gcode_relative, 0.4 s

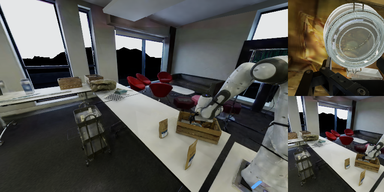R 454 -163 87, 14 -16 -98, 76 65 0, 87. Camera 140 743 703, 73 -58 -37, -62 -79 1

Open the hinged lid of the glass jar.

G91 G1 X0.4 Y0.3 Z0.6 A0.2 B-0.2 C0.2 S87.3
